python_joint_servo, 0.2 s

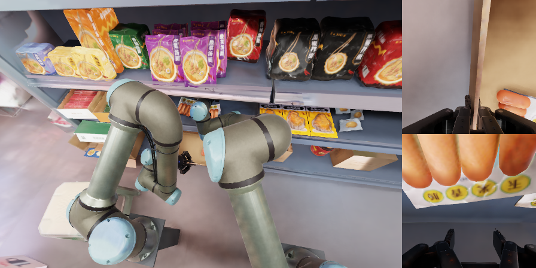R joints 118 -32 79 -194 -115 16, 768 131 66, 87 0 -50, 0 100 0, 60. L joints 67 -33 146 -233 -111 68, 391 182 -124, 29 -50 -81, 94 0 34, 7. Camera 71 0 761, 51 16 -85, 17 -98 -9
right.servo_j([2.058, -0.566, 1.380, -3.383, -2.002, 0.273])
right.gripper.move(0.060)
left.servo_j([1.171, -0.571, 2.550, -4.067, -1.937, 1.183])
left.gripper.move(0.007)

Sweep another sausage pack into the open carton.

right.servo_j([2.059, -0.562, 1.379, -3.381, -2.003, 0.273])
right.gripper.move(0.059)
left.gripper.move(0.000)
